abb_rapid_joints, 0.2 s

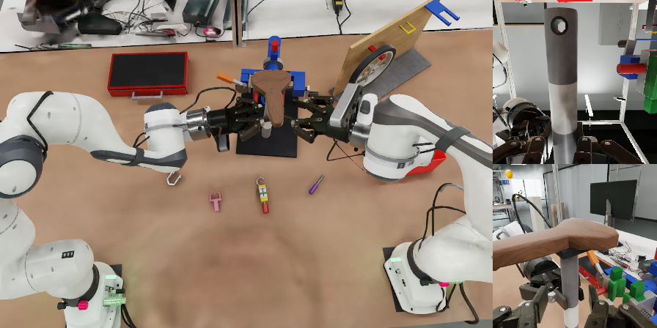R joints 26 -36 23 -149 131 160 -122, 355 -119 434, 52 81 -26, 84 -54 0, 51. L joints 9 22 -55 -126 -124 119 -20, 386 -65 374, 3 -98 19, 100 3 0, 28. Camera -164 24 1267, 41 -2 -91, -6 -100 -1
T_ROB_R: MoveAbsJ [25.7,-35.5,23.4,-149.4,131.1,159.9,-121.8], vmax, fine, tool0;
T_ROB_R: g_MoveTo 51.0;
T_ROB_L: MoveAbsJ [9.2,22.2,-55.3,-126.2,-124.0,119.0,-20.0], vmax, fine, tool0;
T_ROB_L: g_MoveTo 27.9;

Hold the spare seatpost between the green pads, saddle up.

T_ROB_R: g_MoveTo 50.3;
T_ROB_L: MoveAbsJ [8.6,23.4,-55.4,-126.2,-125.7,118.4,-17.7], vmax, fine, tool0;
T_ROB_L: g_MoveTo 0.1;
